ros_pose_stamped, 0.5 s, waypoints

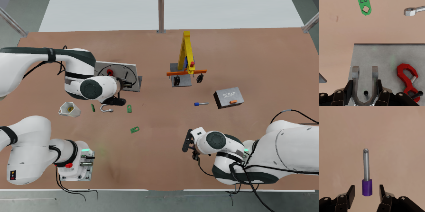R 17 -189 18, 0 1 -100, 93 -36 0, 48. L 370 229 200, 54 -6 -84, 12 99 0, 46. Camera -53 19 935, 36 1 -93, -1 -100 -1
right_pose: {position: {x: 0.0167, y: -0.1885, z: 0.0184}, orientation: {x: -0.826, y: -0.564, z: -0.002, w: 0.003}}
right_gripper: {position: 0.0481}
left_pose: {position: {x: 0.3696, y: 0.2293, z: 0.1996}, orientation: {x: 0.057, y: 0.957, z: -0.017, w: 0.284}}
left_gripper: {position: 0.0461}

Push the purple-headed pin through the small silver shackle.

right_pose: {position: {x: 0.0182, y: -0.1840, z: 0.0140}, orientation: {x: -0.818, y: -0.576, z: 0.003, w: -0.001}}
right_gripper: {position: 0.0482}
left_pose: {position: {x: 0.3696, y: 0.2293, z: 0.1997}, orientation: {x: 0.057, y: 0.957, z: -0.016, w: 0.285}}
left_gripper: {position: 0.0074}
